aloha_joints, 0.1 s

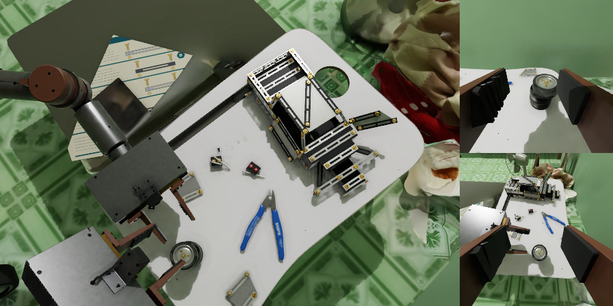R joints 3 92 128 100 26 -66 -39, 493 -48 204, 75 17 -64, 23 -97 0, 56. L joints -110 -92 114 -72 -80 47 77, 519 -8 91, 15 -97 -21, -99 -16 1, 50. Camera 570 -114 719, 14 26 -96, 87 -50 -1
[-1.918, -1.604, 1.981, -1.265, -1.402, 0.828, 1.341, 0.70, 0.052, 1.600, 2.232, 1.742, 0.457, -1.154, -0.685, 0.78]

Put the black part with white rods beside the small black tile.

[-2.111, -1.588, 2.040, -1.084, -1.218, 0.912, 1.165, 0.70, 0.048, 1.596, 2.231, 1.743, 0.454, -1.149, -0.683, 0.77]
